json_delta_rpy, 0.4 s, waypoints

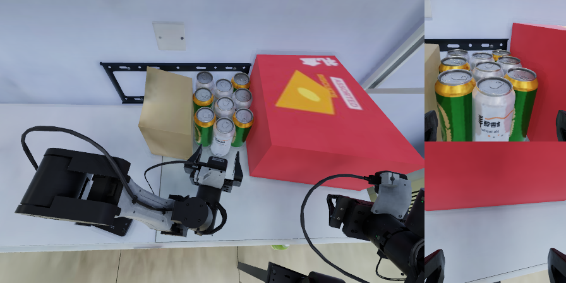R 197 -286 231, 62 9 -78, 14 -99 -1, 85. L 232 27 185, 99 10 2, 10 -99 8, 95. Camera 7 0 693, 44 9 -89, 32 -95 6

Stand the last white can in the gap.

{"right": {"position": {"x": 0.0, "y": 0.5, "z": 0.2}, "rotation": {"roll": 0.0, "pitch": 0.3, "yaw": 0.6}, "grip": 0.87}, "left": {"position": {"x": 1.3, "y": -5.1, "z": -17.0}, "rotation": {"roll": 5.7, "pitch": 1.4, "yaw": -0.6}, "grip": 0.97}}
